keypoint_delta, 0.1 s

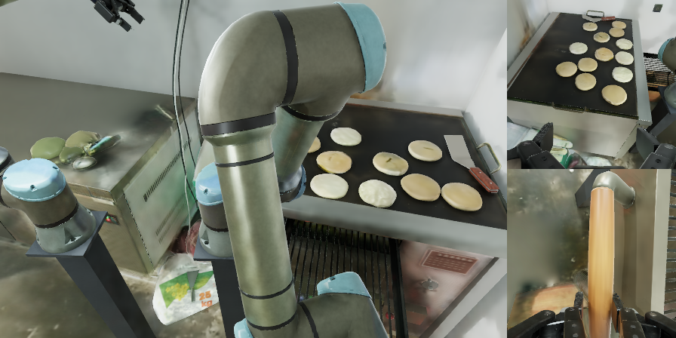R 198 766 216, 10 94 34, 25 -35 90, 32. L -377 267 1026, 69 72 -9, -13 0 -99, 87. Camera 849, -1 65 76, 100 2 0

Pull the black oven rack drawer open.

R486500449501498504499501496 L500500500500500500500500500
